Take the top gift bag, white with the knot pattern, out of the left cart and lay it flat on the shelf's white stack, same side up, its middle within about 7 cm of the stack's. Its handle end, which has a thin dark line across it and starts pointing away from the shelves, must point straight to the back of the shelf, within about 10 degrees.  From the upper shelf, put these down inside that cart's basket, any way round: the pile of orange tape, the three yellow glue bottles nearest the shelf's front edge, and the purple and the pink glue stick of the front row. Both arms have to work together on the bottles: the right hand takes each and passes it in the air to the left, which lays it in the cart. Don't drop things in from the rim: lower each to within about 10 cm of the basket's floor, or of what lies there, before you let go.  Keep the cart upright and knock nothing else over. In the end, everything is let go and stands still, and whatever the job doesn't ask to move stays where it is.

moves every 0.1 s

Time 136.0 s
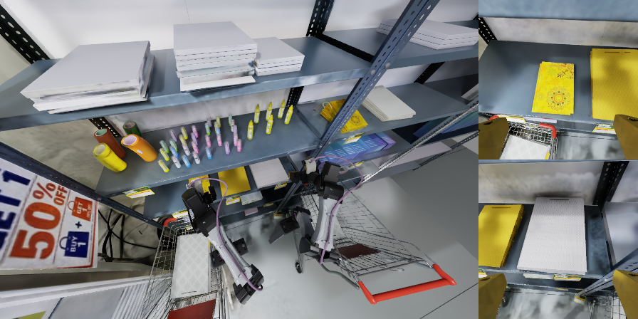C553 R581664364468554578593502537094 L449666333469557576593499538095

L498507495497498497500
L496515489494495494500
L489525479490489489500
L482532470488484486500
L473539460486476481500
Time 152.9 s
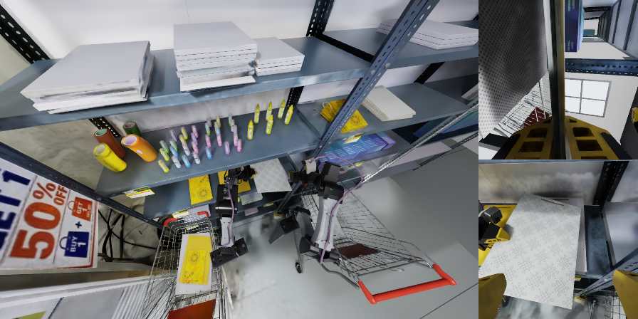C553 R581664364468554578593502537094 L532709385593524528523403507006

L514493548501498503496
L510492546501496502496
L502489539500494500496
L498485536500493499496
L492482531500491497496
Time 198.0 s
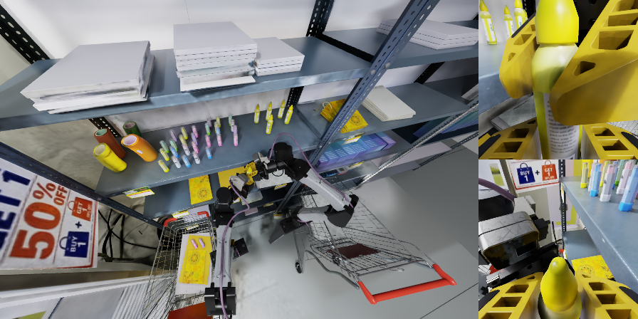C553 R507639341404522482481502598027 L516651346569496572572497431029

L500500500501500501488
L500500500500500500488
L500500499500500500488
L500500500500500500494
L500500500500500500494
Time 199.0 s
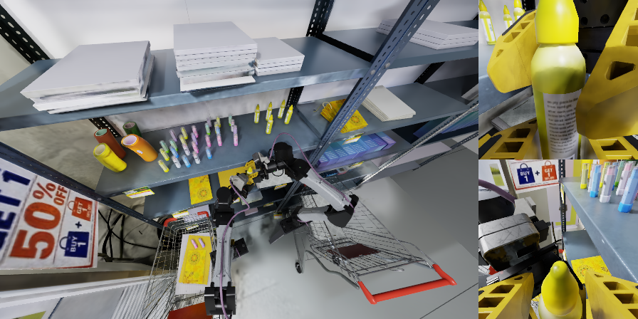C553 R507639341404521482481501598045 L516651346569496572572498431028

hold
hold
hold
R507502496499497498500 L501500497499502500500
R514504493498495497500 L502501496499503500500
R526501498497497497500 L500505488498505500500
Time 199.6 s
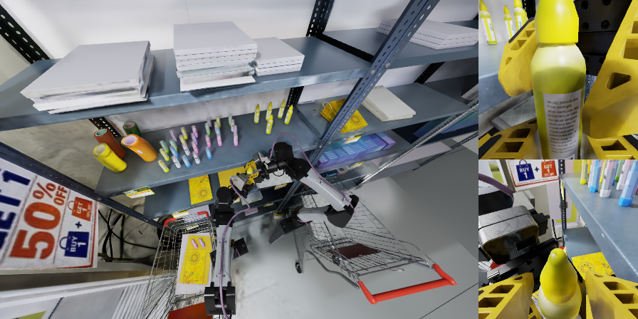C553 R509641342405524481482503598045 L516651346570497572572498430028

R536495502497500498500 L498509481498506500500
R548485514498511499515 L488518473497504501500
R555478526500521499515 L478527468496501502500
R560475533500532499508 L462537476493492504500
R560475531499537498500 L450543487489485506500
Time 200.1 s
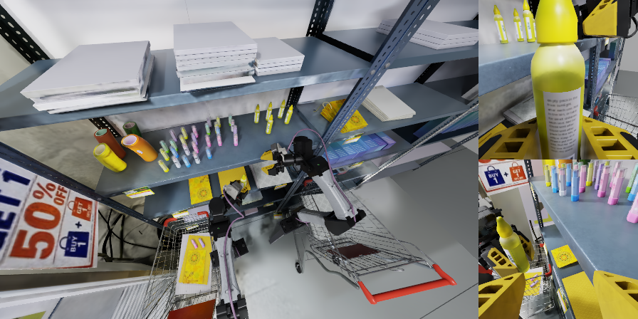C553 R526634353403525503504503600060 L508653337566496575575501434028

R564476530499544498500 L438547498485478508500
R568475530498549499500 L431553505480474508500
R569475531500552501500 L429552499477473508500
R569475533501553503500 L428549492476472508500
R551478539501546504500 L430548478474472507500
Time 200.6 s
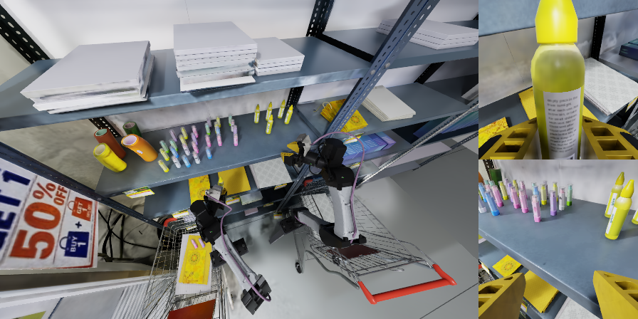C553 R555621365428522566567497574060 L474668337526521594596503473028

R535479543502540505500 L435550467472473506500
R510486555500531504500 L444549453470476503500
R496490565499525504500 L452548443469478500500
R490492566499522503500 L458544434470479498500
R489493561500519502500 L464540429471479496500
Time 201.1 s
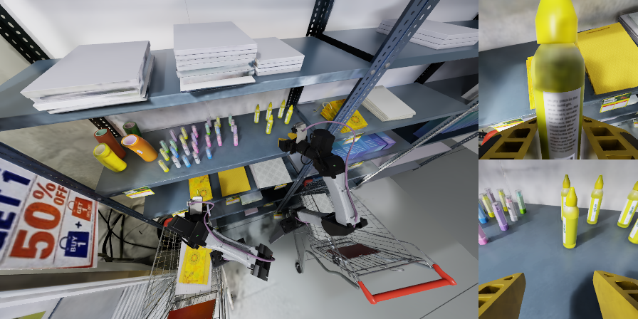C553 R553621386450526583586499552060 L446682318485554583599507513028

R492489542503514503500 L465542430472482495500
R496483526505510504500 L465545434473485495500
R501479511507507504500 L465556442474490493500
R501480505506504504500 L465564448474494493500
R500485502505502504500 L467570452475496493500
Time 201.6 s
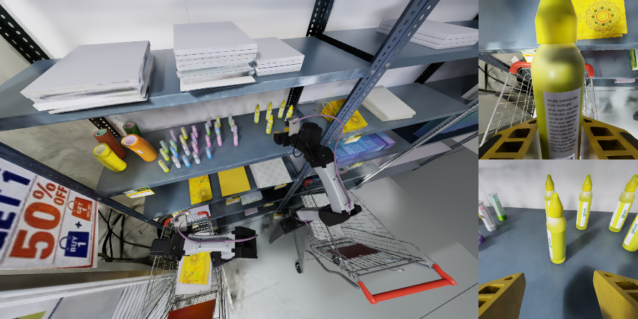C553 R552621395459527587590499543060 L429699296475578558595508531028

R499488502504501503500 L470575452475497494500
R498490502503501503500 L477579449474497493500
R498490501503501503500 L482580446474498492500
R498491501503501503500 L488579445475498492500
R499494501 L493578445475499492500
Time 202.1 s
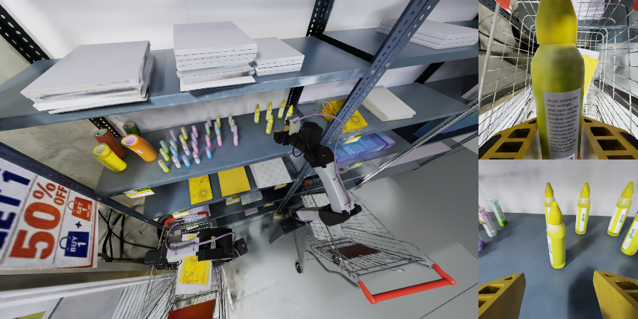C553 R551619395459523588591500542060 L417731275483595525595509530028

R500496500 L499580451479500494500
R500499500 L503580456482501495500
L509583467487501497500
L511585476491502499500
L517588485495503499500
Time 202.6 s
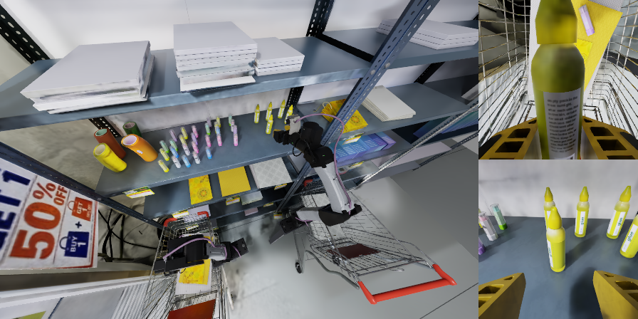C553 R551618396460522589591500541060 L419764262489599506596509527028

L519589491498504499500
L523589494500504498500
L525588497501503498500
L526584498502502497500
L524580499503502497500
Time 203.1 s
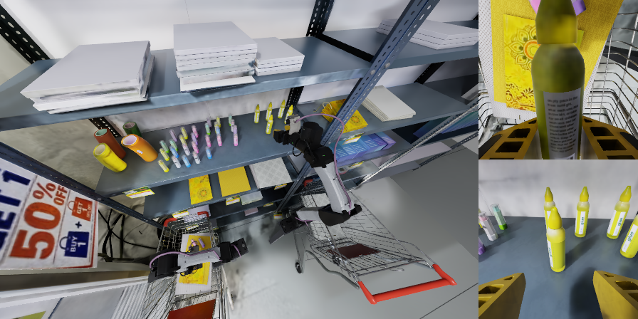C553 R551618396459522589591500541060 L428801260496600506598503522028

L521569500503501497500
L523561502503500496500
L523546505503500496500
L525537506504499494500
L526524507504499493500
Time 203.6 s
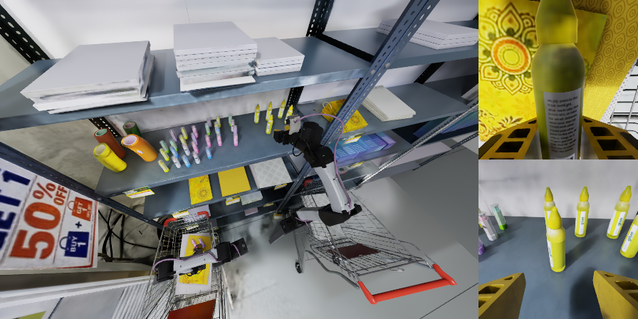C553 R551618396459522589591500541060 L428824258493600505598506520028

L525517506504499493500
L528509507505499492500
L530506508505498491500
L532504509505498491500
L532503510505498491500
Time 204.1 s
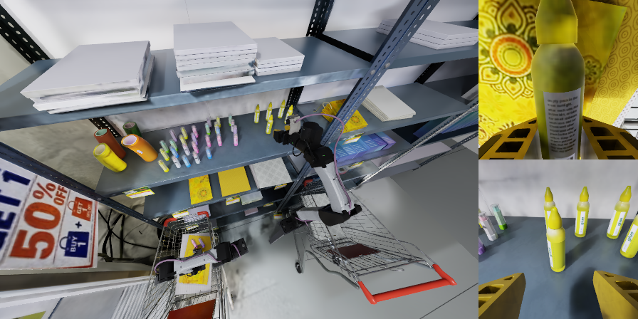C553 R551618396459522589591500541060 L426826258491600504598508520028

L532503510505498491500
L533503510505498490500
L531503510505498491500
L524502508504499492500
L513500506503499496500
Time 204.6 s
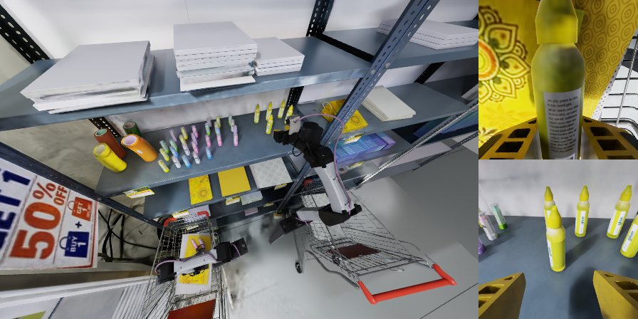C553 R551618396460522589591500541060 L434827259499600507598500521028

L504499503
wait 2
L498500500
L497500499
L497500499
L497500499
L498500499
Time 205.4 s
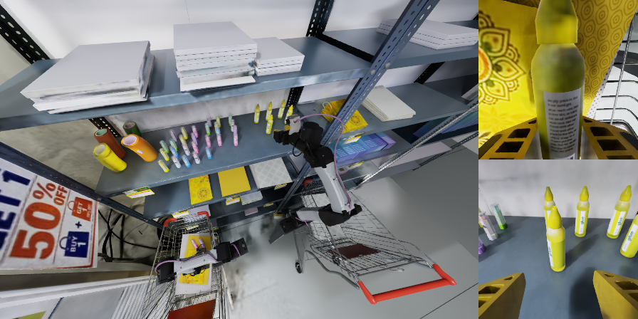C553 R551618396460522589591500541060 L435827260500600509598499522028

L498500499
L498500499
L498500499
R497498504 L498500499500500500523
R495497509501500501500 L498500500500500500523
R490497519 L498500500500500500515
R486497528
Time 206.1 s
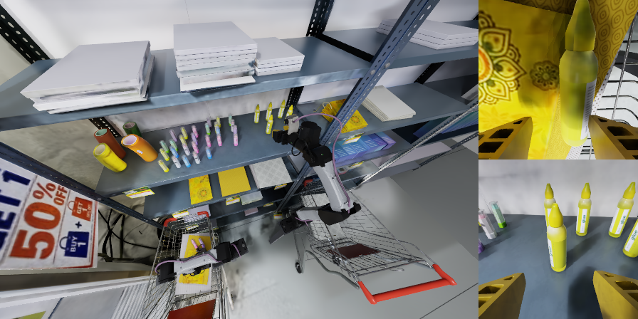C553 R550619398459524588591500542060 L435827260499600509598499522050

R482496537 L501494500500500499500
R480495540503500502500 L503489501501500498500
R482494538504500502500 L507471502501499496500
R483493535505500502500 L508455503501498494500
R486492530505500502500 L506435504501497493500
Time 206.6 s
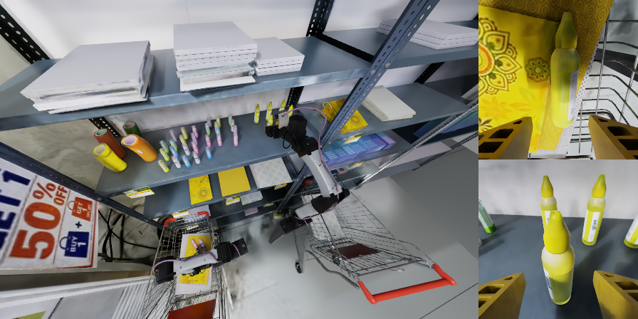C553 R544624411459527587591500542060 L437821261503600510597495522050

R488491526505500502500 L504424504501497493500
R491490520504500502500 L504415506501497492500
R493490515504500502500 L506411507501497491500
R496489510504500502494 L505410509500496491500
R497489507504500502494 L505410510500496491500
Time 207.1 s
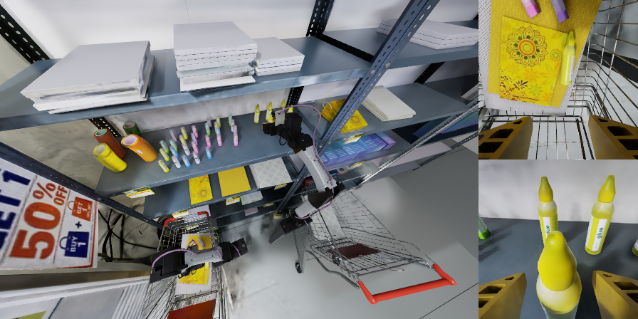C553 R541625417459526588591500542056 L431783261502600509596495528050

R498489506504500502488 L501412512501494493500
R498489506504500502488 L496414514502492496500
R498490506503500502488 L490418523504491500512
R498490506503500502488 L485421532506490504512
R498492505503500501488 L489426546509491505507
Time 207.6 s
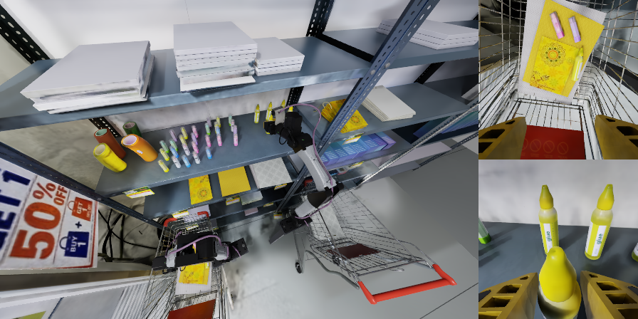C553 R540623418459524588591500542034 L421749267492599511593504536062

R499496503502500501488 L492429554512491507500
R500499500499500500488 L500430559515491507500
R501501498497500499488 L504429560517491508500
R501493491497498499488 L513427560519491507500
R501487483498496499494 L519427559520492506500
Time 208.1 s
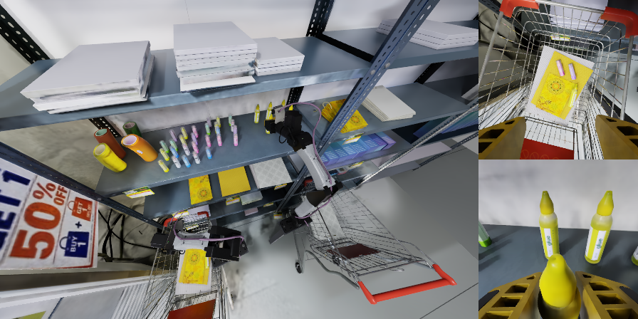C553 R540620418459524588591500542027 L421721290478594527590509543062

R501484466499492500494 L529427555522493504500
R502486451499489500494 L536428552523495503500
R504494430498485499504 L542426549526497503500
R506497413498483499500 L546424548529500504500
R507501405499481499500 L546422551534506505500
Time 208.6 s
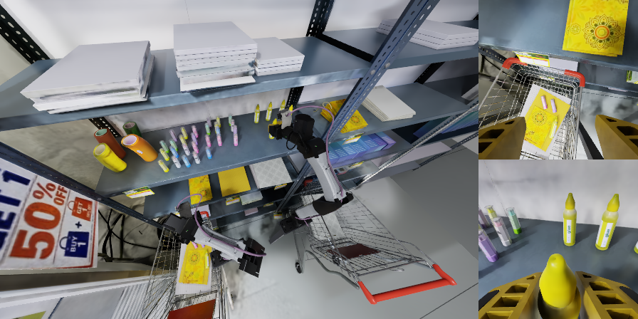C553 R542615398448523582584501554027 L436694309471579553589502546062

R506504406499481499500 L545420555538511506500
R499505412500478499500 L546425560541519504500
R492506417501475499500 L546427563543525504500
R476510428502469498500 L552430558544532504500
R463515437502463498500 L559435552543536503500
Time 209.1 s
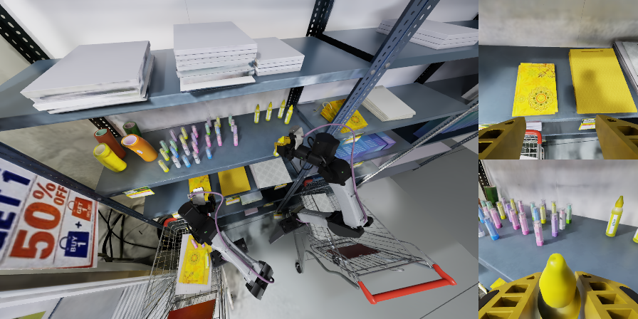C553 R541612367428517567568499574027 L454673329486549586597489522062

R447526451502458497500 L568439538540540502500
R438533460502454497500 L576437526539543502500
R435541464501453498500 L580441508536545503500
R438542462501452499500 L583447495533545504500
R449540461501456501500 L576457485528541505500
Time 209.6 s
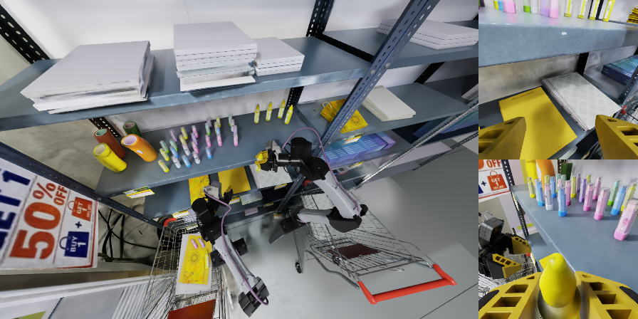C553 R516630352404524514515501599027 L485658339542509590590485459062

R460535461500461502500 L568467480524537505500
R475522466501471504500 L549476481518527504500
R484515473501478503500 L535482483514519504500
R493507481501486503500 L519484488512511504500
R498503487501491502500 L510486493510505504500
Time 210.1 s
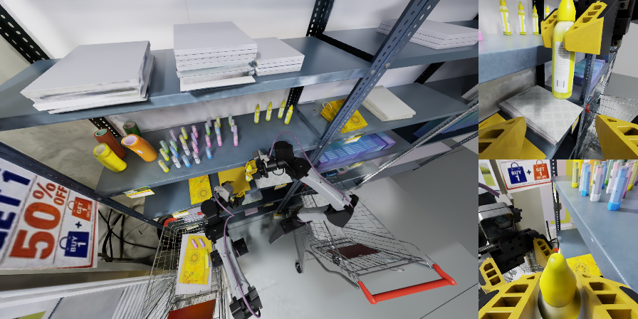C553 R507638344404523486486502599027 L501653334568498573573492432062

R500503491500494501500 L505489496508502504500
R501504492499496500500 L504490497507501503500
R501505493499496500500 L503491498507500503500
R501506494499497499500 L503491498507500503500
R501505494 L502493498506500503500
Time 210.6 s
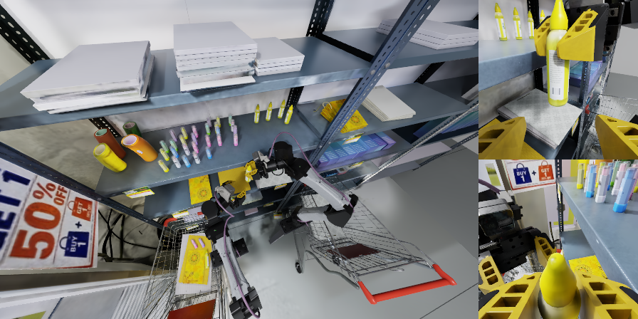C553 R507638342404522483483501599027 L502651333570496572571496430062

R502502495 L501495499504499502500
R502502497 L500498500
R502501498
R502501499
R502500499 L498501501
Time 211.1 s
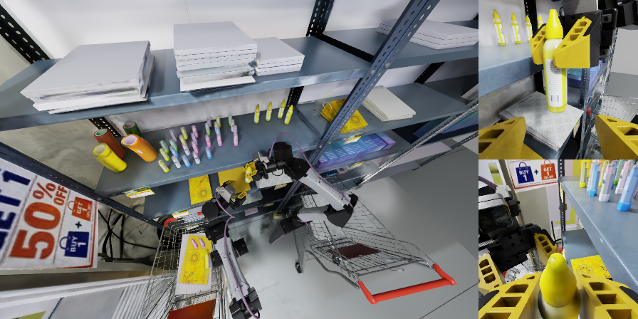C553 R507639342404522482482501598027 L503650332570495571571499430062

R502500499 L499501501
hold
hold
hold
hold
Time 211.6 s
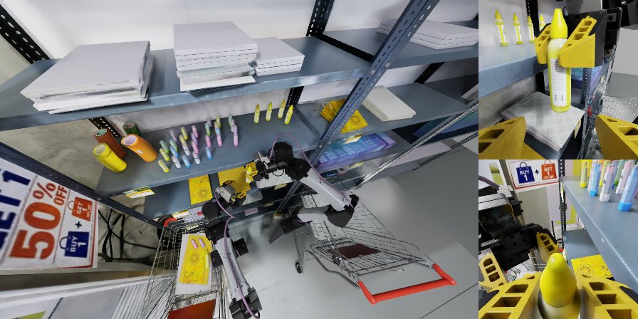C553 R507639341404522482482502598027 L502650333569495572572499431062

hold
L499500506500497500500
L498500512501494500500
L504498519501494500500
L509497524501494500500
L516496527500497500500
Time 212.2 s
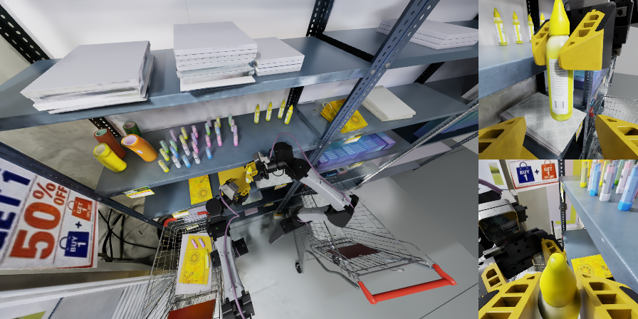C553 R507639341404522482482502598027 L506651336568494573573499431062

L519493528501498500500
L518489524502498501500
L515488520503498501500
L509485514505498501500
L506484510505499501500
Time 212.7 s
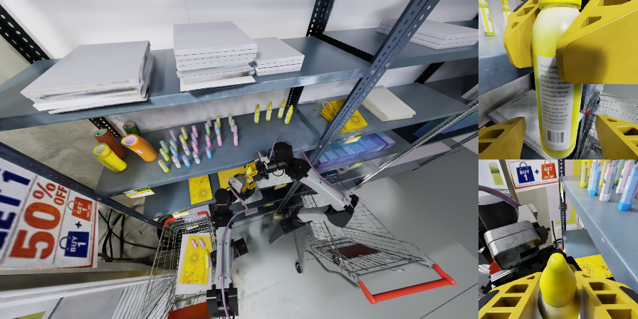C553 R507639341404522482482502598027 L515654344570499571571495430062

L502483506506499501494
L501483503506499500494
L500483501506499500488
L500484501506500500488
L500484500506500500488
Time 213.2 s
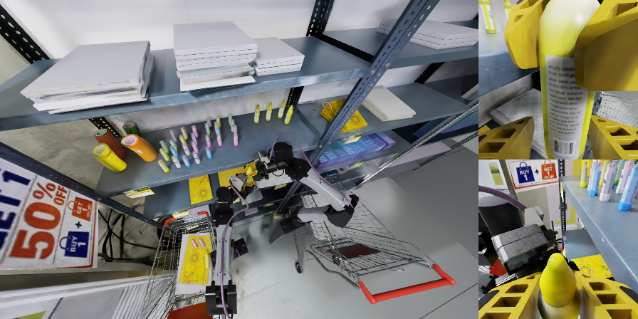C553 R507639341404522482482502598027 L515655346569500572572494431047

L500484499506500500488
L500486500505500500488
L500490500503500500488
L500494500502500500488
L499496500501500500488
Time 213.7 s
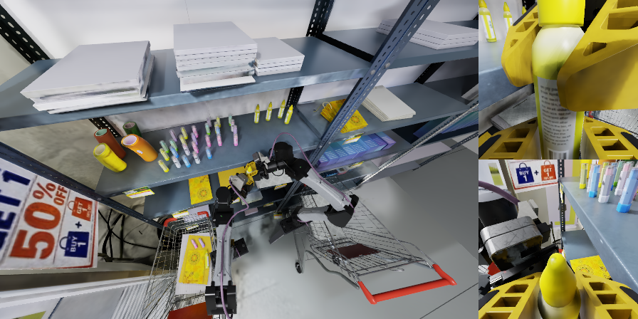C553 R507639342404522482482501598027 L515652346570497572572497430029

L499496500501500500488
L499496500501500500488
L500496500501500500494
L500496499501500500494
L500496499501500500494
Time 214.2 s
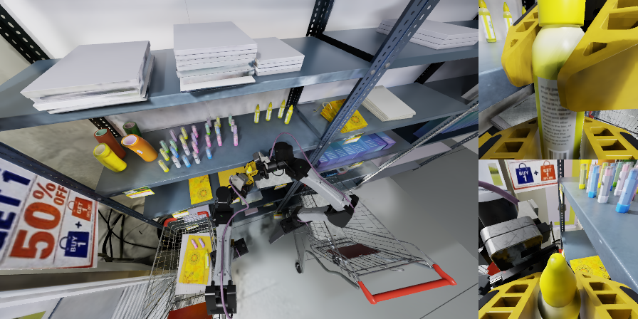C553 R507638342404522483482501598027 L515652346570497572572497430028

L500497499501500500504
R500502499499499499520 L500497499
R500502499499499499520 L500497499
R500501499499499500513
L500506500
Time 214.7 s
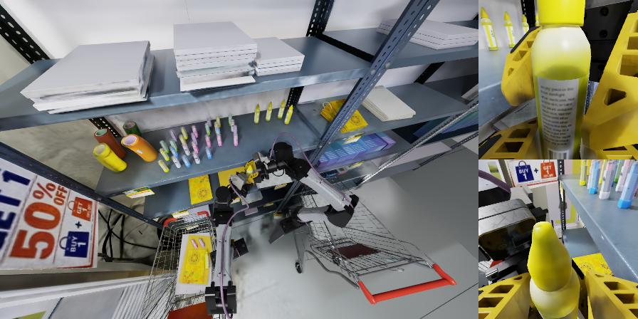C553 R507639341404523482482502598046 L515649346570495571572500430028

R499498500 L500509500
R499498501 L500509500
R505500498500498500500 L502510499497502500500
R512502494499495499500 L503510497496503500500
R525500500498499498500 L501514489496504500500
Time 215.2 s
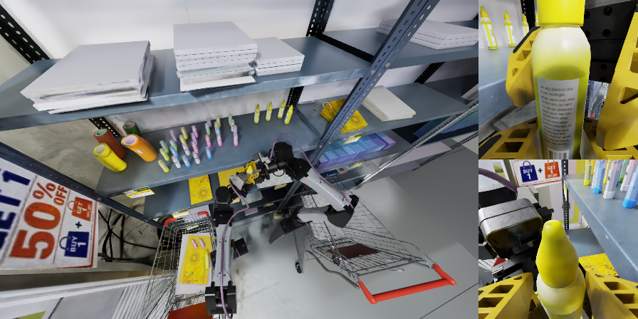C553 R509640341405523479479504598046 L516649346570495571571500430028

R537497508498503497500 L498516482495506500500
R548488521499515497514 L486525475494503501500
R555479532501525497514 L478530472494501502500
R560474536502535497508 L462537479492492504500
R562474537502541497500 L451542489489484506500
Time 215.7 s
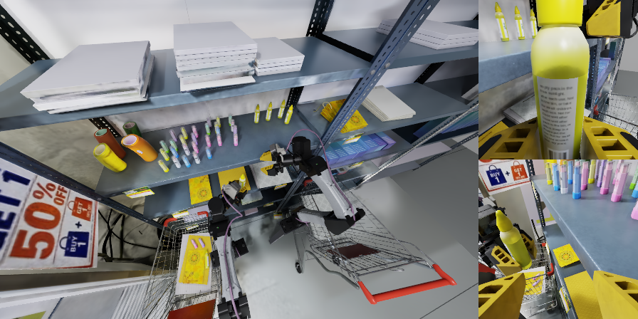C553 R525636353403525501503505600060 L507654338566497575575501434028

R565476534501547497500 L438544498485477508500
R569477533499551498500 L430550504480473508500
R572475528500553500500 L428551498477472508500
R576472525501554502500 L428547491476472509500
R571473527503551503500 L432547477474473509500
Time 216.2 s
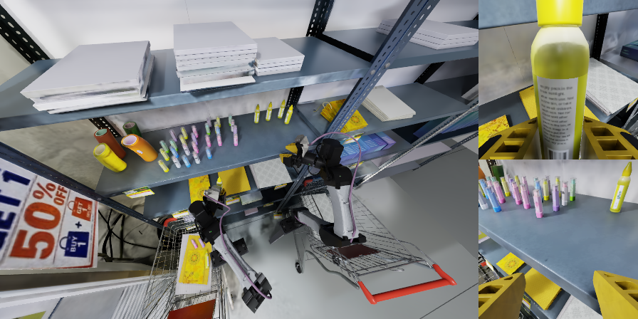C553 R554624365427523564566499576060 L473669337525521594597501474028

R565473531504548503500 L436548465472474507500
R550479543503540503500 L445548451470476504500
R541484556502535503500 L454546442468478501500
R534487569502531502500 L461542434469479499500
R530488575502529502500 L464538429469481497500
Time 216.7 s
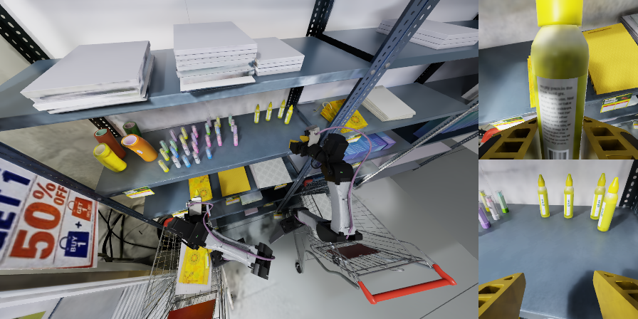C553 R569621384459524588591500542060 L445683317484554583599506515028

R526485574504526501500 L464540430470484496500
R524481570506525501500 L463543435471487495500
R520479561506522501500 L463554444473492494500
R517475552508520501500 L461560449474495494500
R514475537508515502500 L461565452474498494500
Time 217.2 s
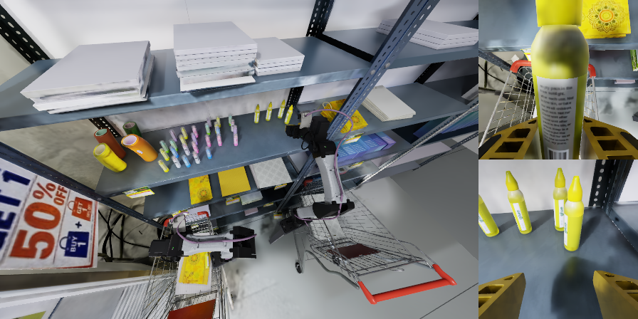C553 R574623412480529594598500521060 L426702293475580555594507532028

R512479526507512502500 L463569452474499494500
R510481513506509502500 L470574449474500493500
R508480505507506501500 L475577447474500492500
R506481501506505501500 L482578446474500491500
R505482500506504501500 L486578446475501491500
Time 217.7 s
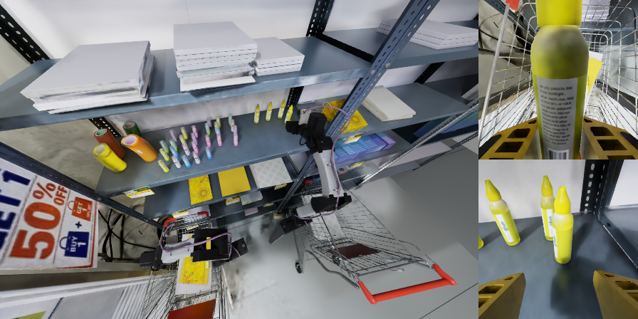C553 R575622417485527595599500515060 L413730274482595526594509532028

R505483500506504501500 L492579450478502493500
R504485500505504501500 L496580454481502494500
R503486500505503501500 L501584465486503495500
R502490500503502501500 L503586474490504496500
R501495500 L508589483495505497500
